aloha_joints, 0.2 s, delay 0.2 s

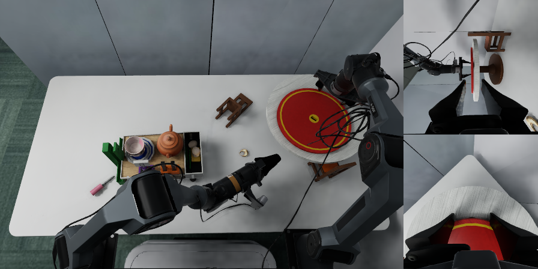R joints -9 116 -94 -14 56 38, 455 -429 146, 25 -21 -94, -66 -75 -1, 75. L joints -67 134 -64 -8 -67 95, 232 -211 137, 48 -88 0, 1 0 -100, 34. Camera 2 12 837, 41 -2 -91, -1 -100 1
[-1.167, 2.331, -1.110, -0.136, -1.173, 1.662, 0.34, -0.164, 2.020, -1.635, -0.247, 0.982, 0.656, 0.75]

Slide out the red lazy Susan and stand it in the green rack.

[-1.167, 2.331, -1.110, -0.136, -1.173, 1.662, 0.34, -0.115, 1.942, -1.482, -0.259, 0.946, 0.711, 0.76]
